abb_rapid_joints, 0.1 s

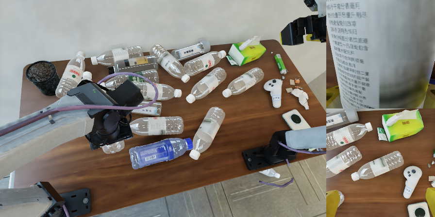R joints -12 77 97 -83 -6 -10, 274 -406 302, 47 1 -88, 0 -100 -1, 94. L joints -55 81 58 -64 -4 -63, 148 174 95, 9 0 -100, 14 -99 1, 61. Camera -59 136 671, 42 -21 -88, -24 -96 12
T_ROB_R: MoveAbsJ [-11.7,76.6,97.5,-83.2,-6.2,-10.4], vmax, fine, tool0;
T_ROB_R: g_MoveTo 94.4;
T_ROB_L: MoveAbsJ [-55.0,81.2,58.4,-64.0,-4.3,-63.2], vmax, fine, tool0;
T_ROB_L: g_MoveTo 61.0;

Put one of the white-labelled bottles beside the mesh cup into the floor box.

T_ROB_L: MoveAbsJ [-54.2,79.9,58.7,-65.2,-4.3,-62.0], vmax, fine, tool0;
T_ROB_L: g_MoveTo 21.1;
